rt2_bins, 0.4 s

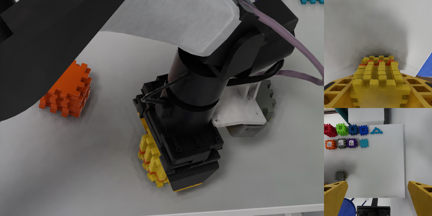R 276 -352 301, 46 1 -89, 0 -100 -2, 94. L 158 10 23, 2 0 -100, -97 -25 -2, 51. Camera -247 215 721, 54 -24 -81, -15 -97 19

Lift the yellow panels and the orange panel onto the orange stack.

0 128 128 128 128 128 128 0 132 125 147 122 125 130 151
